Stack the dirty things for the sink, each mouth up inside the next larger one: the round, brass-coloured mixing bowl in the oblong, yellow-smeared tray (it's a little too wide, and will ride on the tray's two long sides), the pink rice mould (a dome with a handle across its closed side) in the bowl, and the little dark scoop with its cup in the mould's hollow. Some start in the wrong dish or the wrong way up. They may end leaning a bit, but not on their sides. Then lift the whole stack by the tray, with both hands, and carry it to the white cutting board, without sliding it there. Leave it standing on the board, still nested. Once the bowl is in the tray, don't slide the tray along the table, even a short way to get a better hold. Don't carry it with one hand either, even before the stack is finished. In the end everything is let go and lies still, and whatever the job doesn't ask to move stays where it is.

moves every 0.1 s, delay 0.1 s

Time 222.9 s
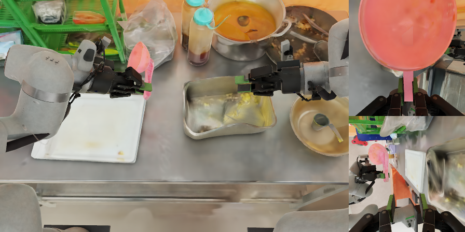C564 R543681359407535510535594502046e579569277 L472676354575565512565424504016e389567257

R588510492497498477500 L489505504500496534490
R589511493497498478500 L489504505500496533490
R589511493497497478500 L490505506500495533490
R589511493497497478500 L491504508500496533490
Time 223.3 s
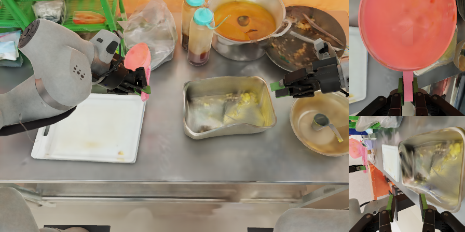C564 R574685355419558506558581504046e582568272 L470677352542590513590457506016e400563251

R589511493497498478500 L493502509500496533490
R589512494497498478500 L494500510499497530490
R590513494497498479500 L495499512499497528490
R591514494497498479500 L497498512499498523490
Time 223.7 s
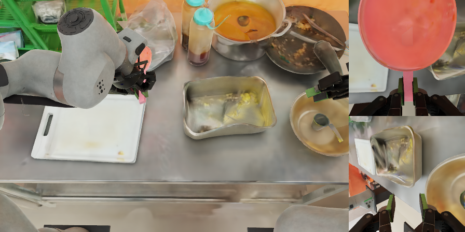C564 R597686351433574503574567506046e584568271 L467678352514598514598484508016e408562249

R592516495497497479500e512509517 L498498512499498518490
R592521495497497479500e514512522 L500497512499498510490
R591526496497496479500 L501497511499499505490
R580534497497495480500 L500496510
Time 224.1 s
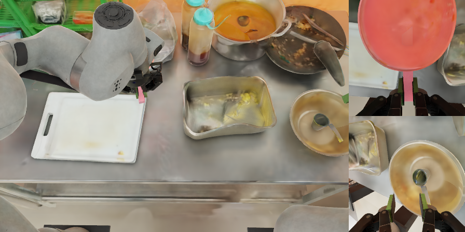C564 R625689348451587501587549506046e587569272 L467679353500599513600499510016e412562252

R571541497497495482500 L500496509
R545544499497496488500 L501495508
R524545499497497492500 L501495508
R510534500498497496500 L502496507
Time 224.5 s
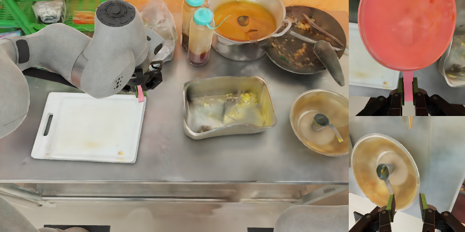C564 R641698346464593498593536508046e590572277 L467678354499599512599499510016e413562253

R505522501498498497500 L502498505
R504512501 L501500503
R504506501
R504505500
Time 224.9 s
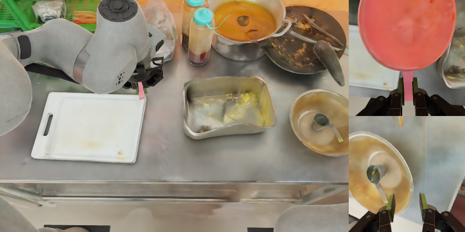C564 R641702346465594497593535509046e592574280 L467678355499599512599500510016e414562253

R504505500
R503505500
R502505500
R502505500
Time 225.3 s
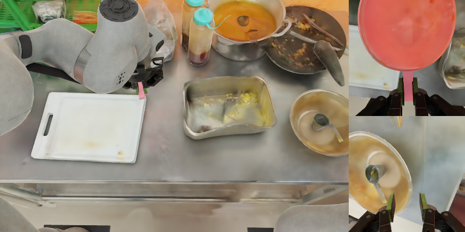C564 R642703346466594497594534509046e592574280 L467678355499599512599500510016e414562254

R502504500
R501502500
hold
hold
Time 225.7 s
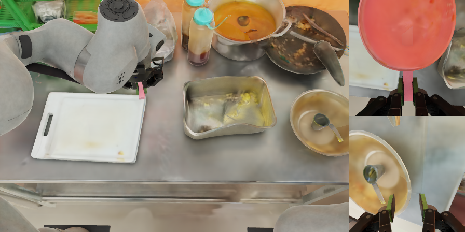C564 R642704346466594496594534509046e592574281 L467678355499599512599500510016e414562254

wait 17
R496508500
R493516500
R489526500
R487534501
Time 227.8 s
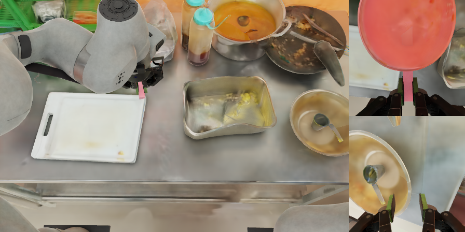C564 R641706346466594495593534509046e592575282 L467678355499599512600500510016e414562253

R489533502
R491528504
R492522505503501501500
R493518506504502501500
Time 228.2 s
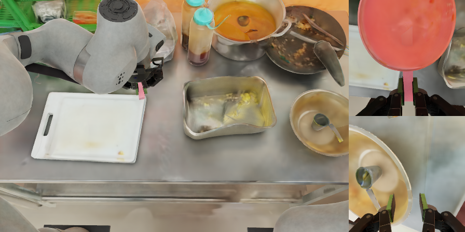C564 R639714345467594492594534509046e592577285 L467678355499599512600500510016e414562253

R495512506504502501500
R496509506504501501500
R497506505504501501500
R497505506504501500500
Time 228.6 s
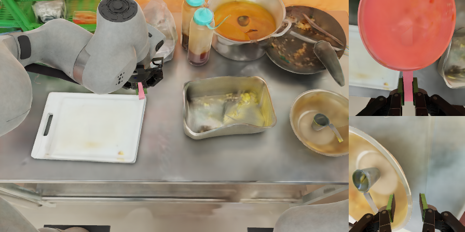C564 R638715345466594492594534509046e593577286 L467678355499599512600500510016e414562253

R497505506504501500460
R497505506504501501460
R497505504504500501460
R498504502503500501471
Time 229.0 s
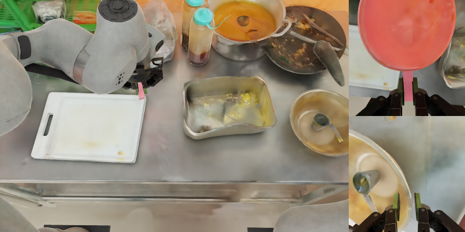C564 R637716346466594495594534509013e593578286 L467678355499599512600500510016e414562253

R500502500501500500487
R500501500501500500495
hold
hold
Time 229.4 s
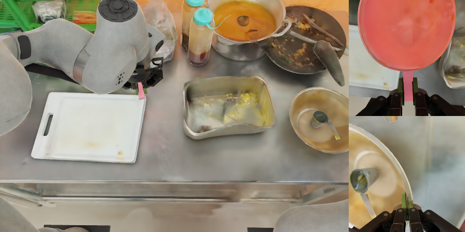C564 R637717346466594496593534510004e593578286 L467678355499599512600500510016e414562253

hold
hold
hold
hold
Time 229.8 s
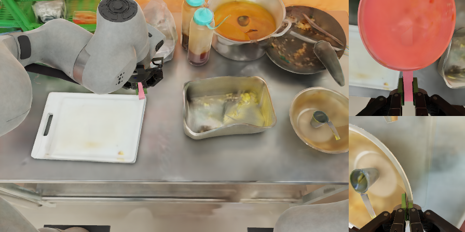C564 R637717347466594496593534510004e593577285 L467678355499599512600500510016e414562253

hold
R500492500
R500484500
R500469499
R499454499
R498439498
R497428495
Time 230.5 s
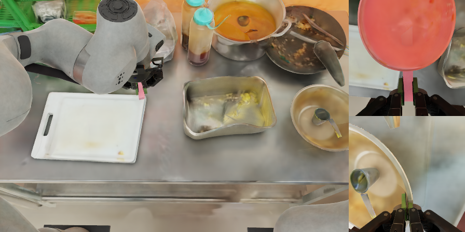C564 R638711348466594499594533511004e592575282 L467678355499599512600500510016e414562253

R491426494497501501497
R486427494496501500497
R469441498495500500497
R453454502495500500497
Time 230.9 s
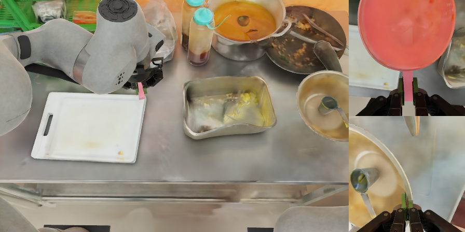C564 R635693350465594500593534511004e587570274 L467678355499599512600500510016e414562253

R439471504495500499497
R431483503495500499497
R429489502495500499497
R431490503497500498497
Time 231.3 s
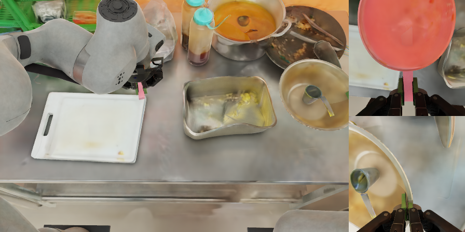C564 R613688355465593498593536511004e580566268 L467678355499599512600500510016e414562253

R433490505498501498497
R433488506
R432487508
R431486509
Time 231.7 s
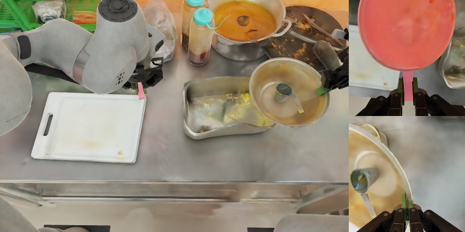C564 R595689358466594496593534511004e576565266 L467678355499599512600500510016e414562253

R431486510
R432487510
R434490510
R437492509
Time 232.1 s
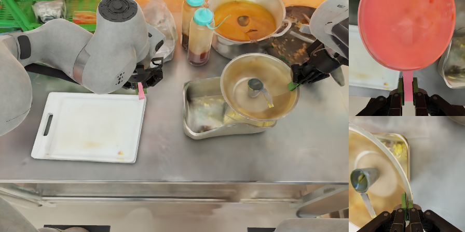C564 R574688363466594497593534511004e572564265 L467678355499599512600500510016e414562253

R449502507
R461511505
R478517503
R489521502
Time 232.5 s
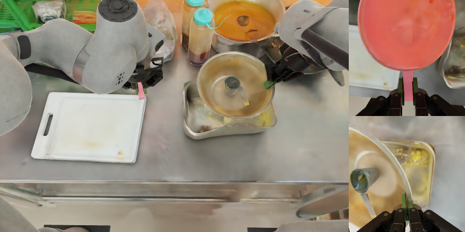C564 R560692364467594498594533511004e570565267 L467678355499599512600500510016e414562253

R495515503498502501497
R497507504
R496499504
R495494505
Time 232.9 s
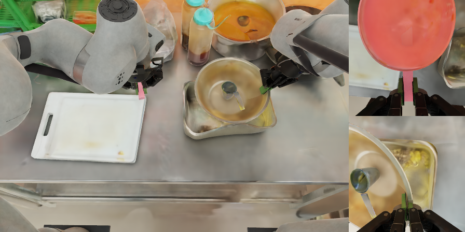C564 R560697364467594497594533509004e570566269 L467678355499599512600500510016e414562253

R495492505
R496492504
R497493503
R498495500
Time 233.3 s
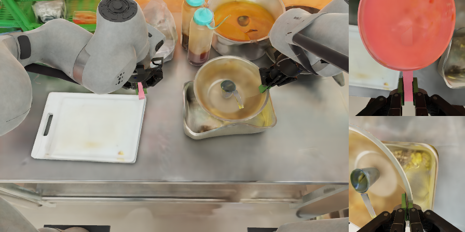C564 R559696365466594498594534510004e570566270 L467678355499599512600500510016e414562253

R500497499
R500499498
hold
hold
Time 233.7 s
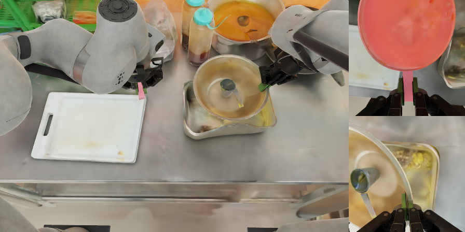C564 R559695365466594497593535510004e569566270 L467678355499599512600500510016e414562253

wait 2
R500507496499500499497
R500514493499500498497
R500520492
R501524492
R502525495501500497497
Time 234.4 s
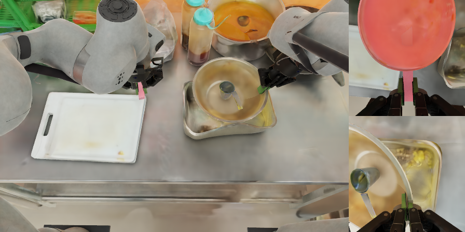C564 R558697363466594495593534509004e569566270 L467678355499599512600500510016e414562253

R502520498501500497497
R501518500
R501515501
R501514501
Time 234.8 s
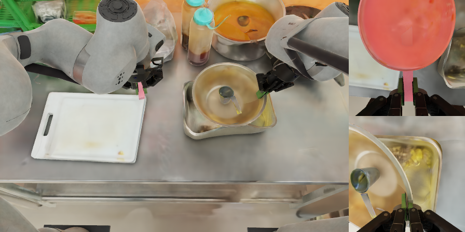C564 R558701362467594495594533509004e569567272 L467678355499599512600500510016e414562253

R502515501
R501516501
R501515501
R501513500
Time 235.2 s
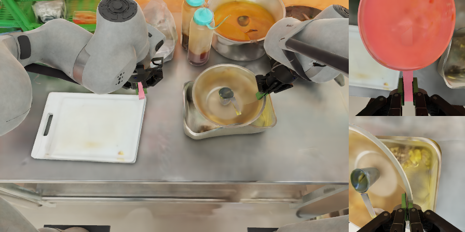C564 R559704363467594495594533508004e569567274 L467678355499599512600500510016e414562253

R501510500
R501508500
R501507501
R501506501
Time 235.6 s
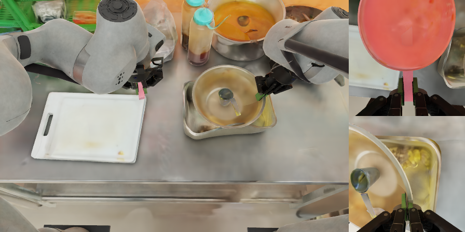C564 R559705363468594495594533508004e569568275 L467678355499599512600500510016e414562253

R500506500
R500505499
R500503499
R500502500
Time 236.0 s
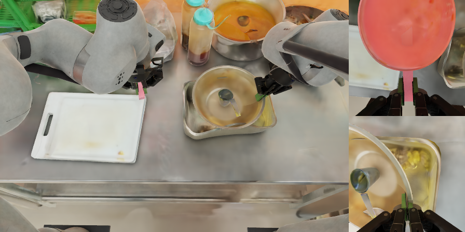C564 R559706363468595496594532509004e569568275 L467678355499599512600500510016e414562253

R501502499
R501502499
R501502499
R501502499500500500537
R501502499500500500537
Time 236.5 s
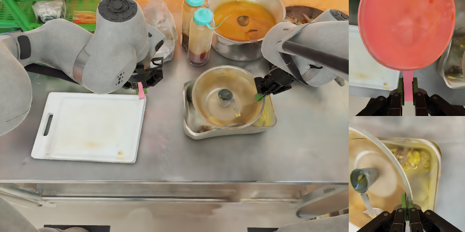C564 R559706363468595496594532510004e569568275 L467678355499599512600500510016e414562253

R501502499500500500536
R501500500500500500523
R501498501500501500511
R501497501
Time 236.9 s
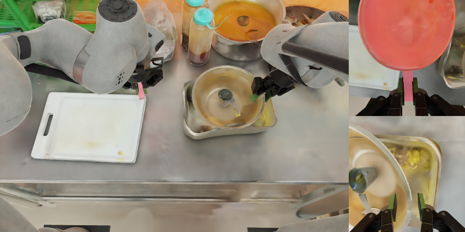C564 R559707362468595496594532510040e569568275 L467678355499599512600500510016e414562253

R500497501
R500497501
R499497501
R499497501
R499497501
R499497501
R502489501
R504481501
R507469500
R510460498
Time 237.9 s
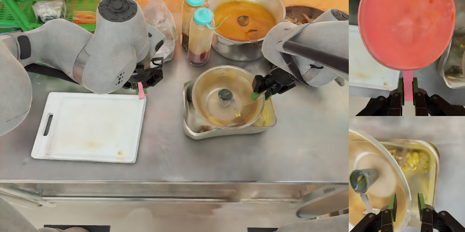C564 R559703364468595498594532509040e569567272 L467678355499599512600500510016e414562253

R500461491499498495500
R491466484500495490500
R474478475500493485500
R461490468501491481500
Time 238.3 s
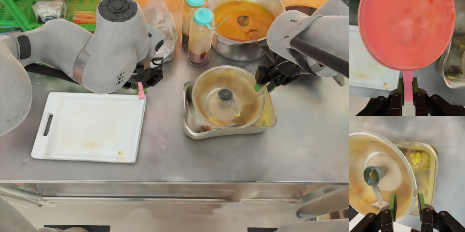C564 R557693364473596498595527512040e568565266 L467678355499599512600500510016e414562253

R455498464502491479500
R456501466504491479500
R466502472504492482500
R477501478503494486500
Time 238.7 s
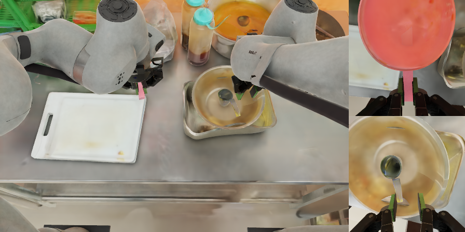C564 R541693355492600498597509522040e564563259 L467678355499599512600500510016e414562253

R492500486502496490500
R503500493502498494500
R508500496502499496500
R509500497501499496500
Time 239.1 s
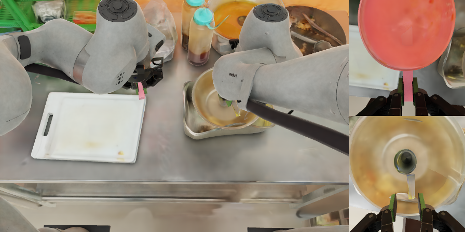C564 R537693353497600499597504525040e563563257 L467678355499599512600500510016e414562253

R509499496501499496500
R509499496501499496500
R507499496
R505499497
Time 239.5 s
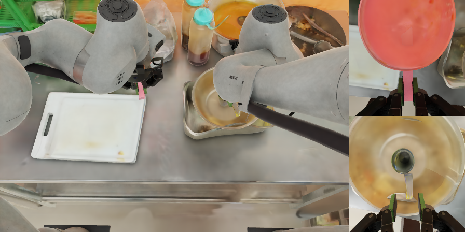C564 R538693352499600499597501526040e563563256 L467678355499599512600500510016e414562253

R502499498
hold
hold
hold
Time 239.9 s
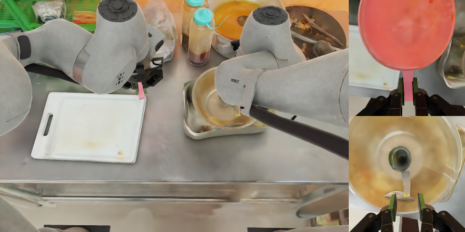C564 R539693352500600500597500526040e563563255 L467678355499599512600500510016e414562253

hold
hold
hold
R500509501
R499518500
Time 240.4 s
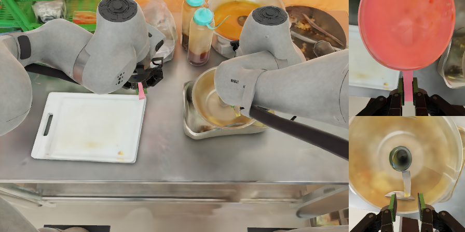C564 R539693352500600500597500526040e563563255 L467678355499599512600500510016e414562253

R499528500
R498536500499499500500
R498535501
R497530503
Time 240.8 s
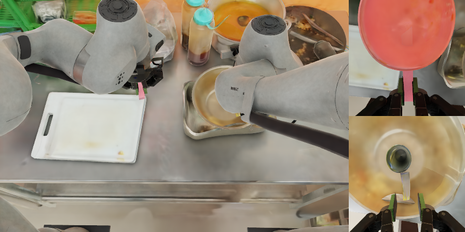C564 R540699351501600501596499526040e563563258 L467678355499599512600500510016e414562253

R496525504
R497520504
R497515504
R498511504
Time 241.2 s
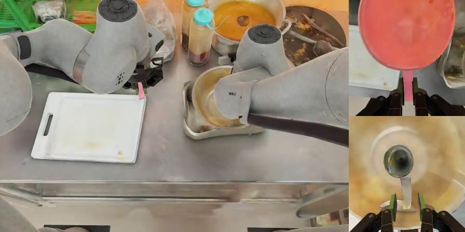C564 R539704351501600500596499527040e562564262 L467678355499599512600500510016e414562253

R498508504
R498506504
R498506504
R498506504
R498506504499500501460
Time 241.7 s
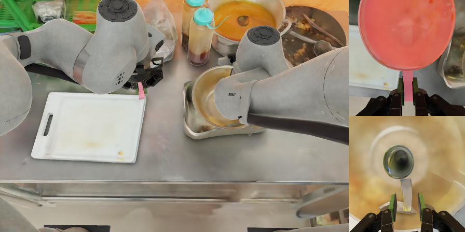C564 R539705350501600500596499527039e562564264 L467678355499599512600500510016e414562253

R498505504499500501460
R499503504500500501462
R499501504500500501478
R500500502500500500485
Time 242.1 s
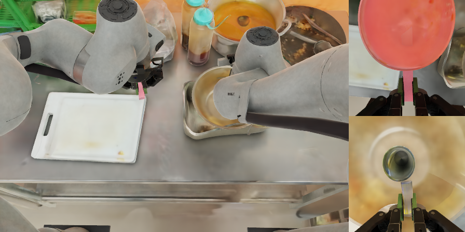C564 R539706351500600500596500527016e562565265 L467678355499599512600500510016e414562253

R501499500500500500485
R501499500500500500485
hold
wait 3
R500489499
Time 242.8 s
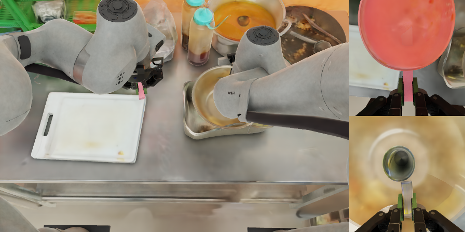C564 R539706352500600500597500526016e562564265 L467678355499599512600500510016e414562253

R499479499
R500458499
R500439497
R506423495
R511416492
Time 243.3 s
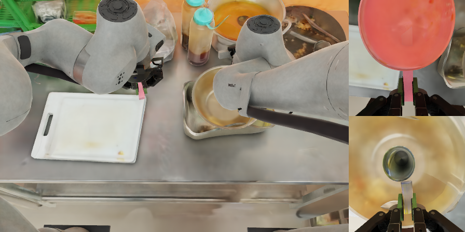C564 R539695354502600499597499526016e563563259 L467678355499599512600500510016e414562253

R533433490 L511500499
R552454490500498503490 L522499499
R566476490499498503490 L543499499
R572491490499498503490 L560499500
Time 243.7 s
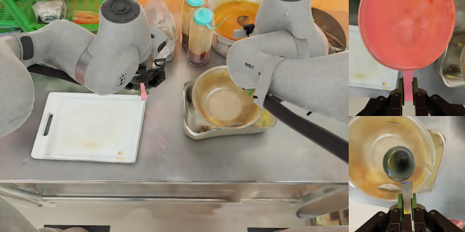C564 R556678355502600501596498527016e565562247 L473678353500599513600499508016e417562255

R571498490499497503490 L574499502
R570498490499497502490 L580500503
R568496490500496501490 L581501504500497502490
R567495491500496501490 L580501504499497502490
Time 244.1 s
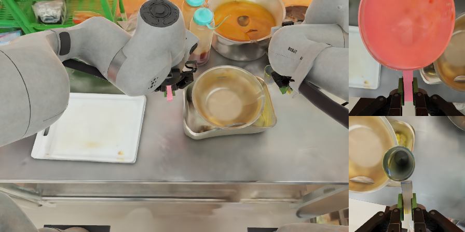C564 R576678354500600500596500527016e567562246 L493677352501599514600498508016e424563260

R554495492500496500490 L578503503498497503490
R542494495500497500490 L577505503498497503490
R523495497 L575512503498497503490
R509495499 L573519502498497502490
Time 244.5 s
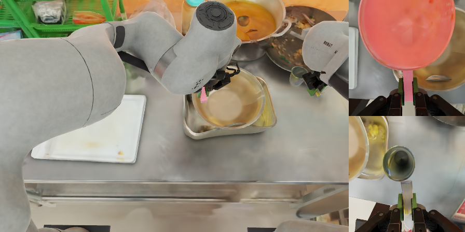C564 R592678352500600500596500528016e569562246 L517679352501599514600498508016e436567267

R501497499500497500490 L561534502498497502490
R499497499499497500490 L549545503498497502490e541529534
R499497499499497500490 L531546504499497502490e531525530
R499497499 L517541507500497501490
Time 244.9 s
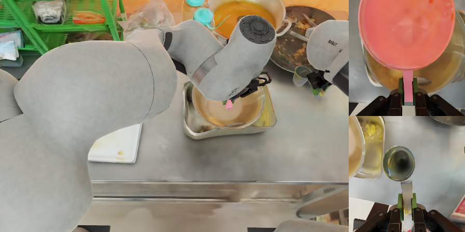C564 R593677352501600500596499529016e569562246 L533692350500599512600499508016e448574274

R499498499 L506524510501497501490
R498498499 L501507510
R498499499 L500496509
L501491507
